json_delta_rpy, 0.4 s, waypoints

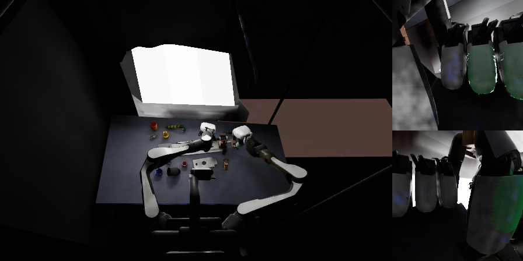R 494 -232 111, 2 55 -84, -98 -16 -12, 17, tips 30 93 68, 32 50 73, 19 75 5, 35 73 -7, 50 72 -24. L 519 -68 93, 3 -49 -87, 100 7 0, 18, tips 39 -99 65, 37 -56 68, 19 -76 8, 34 -74 -5, 46 -74 -24. Camera -182 24 1294, 54 -1 -84, 0 -100 1

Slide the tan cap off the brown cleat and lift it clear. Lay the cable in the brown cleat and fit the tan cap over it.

{"right": {"position": {"x": 0.4, "y": 18.5, "z": 32.0}, "rotation": {"roll": 10.0, "pitch": 0.1, "yaw": -0.3}, "grip": 0.00, "thumb": {"thumb_x": 0.0, "thumb_y": 0.1, "thumb_z": 0.0}}, "left": {"position": {"x": -0.1, "y": 0.1, "z": -2.2}, "rotation": {"roll": 0.1, "pitch": 0.1, "yaw": -0.2}, "grip": 0.00, "thumb": {"thumb_x": 0.4, "thumb_y": 0.0, "thumb_z": -0.3}, "index": {"index_x": 0.0, "index_y": 0.1, "index_z": 0.0}}}
